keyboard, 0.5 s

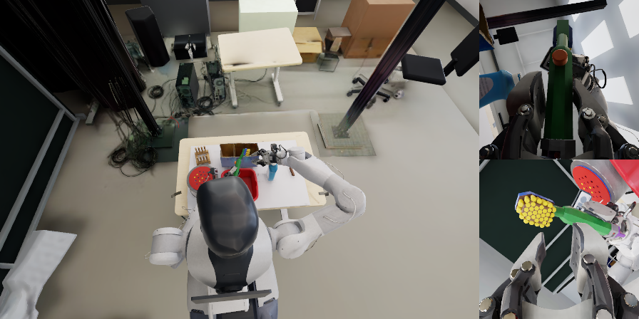R 71 1003 569, -86 44 26, 16 72 -68, 26. L -23 1058 530, 59 -38 72, -23 -93 -30, 28. Camera 1294, 0 87 49, 100 0 0

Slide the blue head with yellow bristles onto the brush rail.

R> d2 f5 w9 i10 q6 z30 L> a3 r7 s2 k11 e2 l1 x28
